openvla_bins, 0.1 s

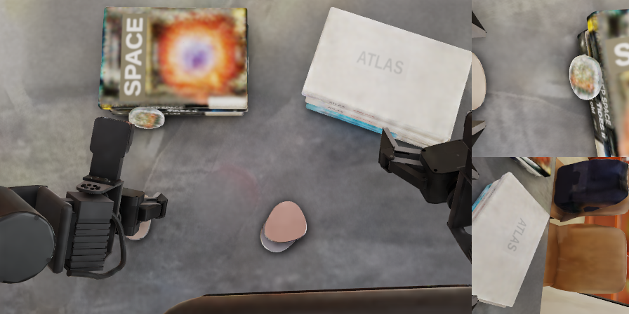R 247 -49 779, -17 -67 72, 98 -19 5, 107. L -163 59 894, 7 -12 99, 98 19 -4, 84. Camera 911, 0 -22 -98

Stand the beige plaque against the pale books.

128 128 128 128 128 128 255 128 129 130 128 128 127 200
